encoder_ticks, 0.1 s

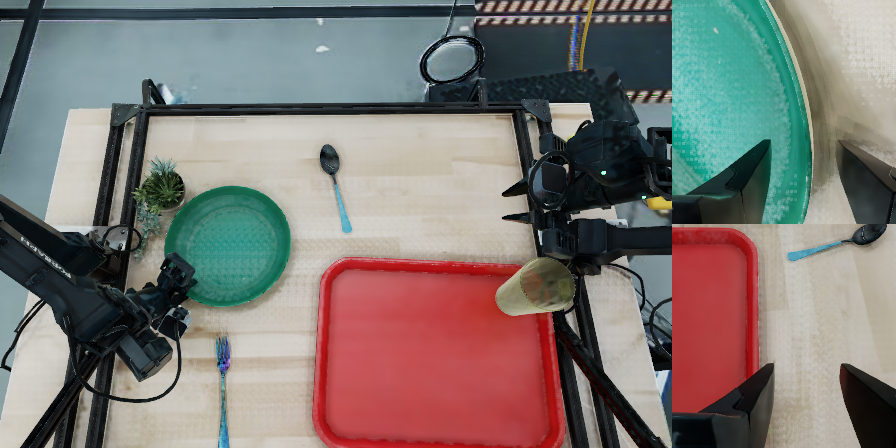R joints -13 42 55 -68 -1 -8, 40 -280 226, 12 59 -80, 99 -12 6, 36. L joints -46 77 28 -44 -32 -6, -48 286 29, 41 -34 -85, -64 55 -53, 35. Camera -211 3 859, 33 -1 -94, -2 -100 0
1900,2522,2674,1277,2037,1960,36,1521,2926,2371,1548,1680,1976,35

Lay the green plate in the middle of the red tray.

1900,2522,2674,1277,2037,1960,36,1525,2928,2365,1560,1680,1985,0
